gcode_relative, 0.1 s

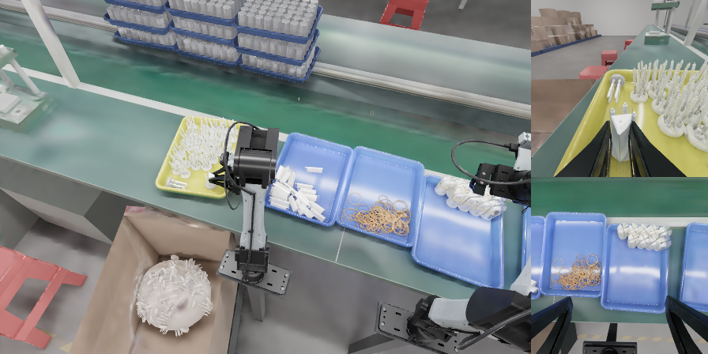R 282 -268 312, 47 3 -88, 3 -100 -2, 98. L 232 456 70, -26 95 -16, 96 26 -1, 20. Camera -234 107 923, 52 18 -84, 33 -95 -1

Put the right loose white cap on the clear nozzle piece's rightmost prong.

T1 G91 G1 X0.0 Y0.0 Z0.0 A0.0 B0.0 C0.0 S98.2
T2 G91 G1 X0.8 Y0.0 Z-0.5 A0.1 B-0.3 C0.0 S30.4
